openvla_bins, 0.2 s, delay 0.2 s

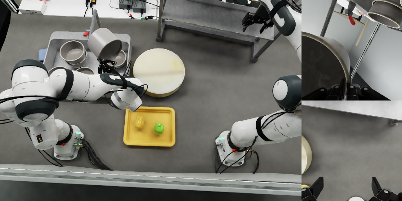R 542 -368 983, -3 46 89, 100 9 -2, 89. L -290 -231 1040, -63 -76 14, -74 65 20, 8. Camera 1220, 1 -35 -94

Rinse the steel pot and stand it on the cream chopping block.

128 128 128 128 128 128 255 128 128 128 128 128 128 1
